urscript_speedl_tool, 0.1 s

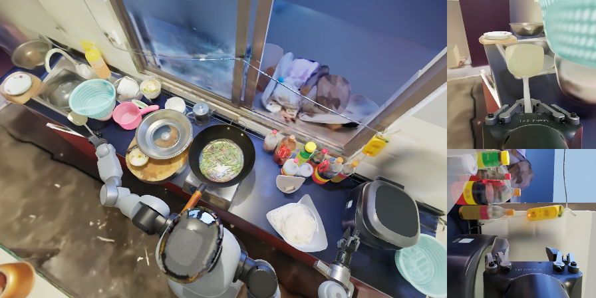R 553 1030 112, 53 11 84, 6 -99 9, 68. L -873 1331 743, -65 37 67, 72 -1 70, 12. Camera 1365, 0 91 42, 100 0 0

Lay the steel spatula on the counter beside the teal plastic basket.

speedl(in_tool([0.000, 0.000, 0.000, 0.00, 0.00, 0.00]), a=5) # right
rq_move(84) # right
speedl(in_tool([-0.050, 0.013, 0.032, 0.00, 0.00, 0.00]), a=5) # left
rq_move(255) # left
